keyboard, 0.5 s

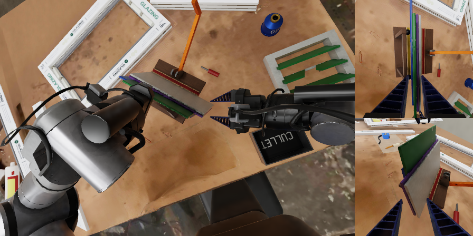R -10 562 71, -90 42 9, 2 -16 99, 47. L -187 469 92, -9 91 41, 48 -32 82, 26. Camera 692, -22 97 8, 98 22 0

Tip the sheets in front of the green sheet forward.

R> a33 f15 w7 L> x1
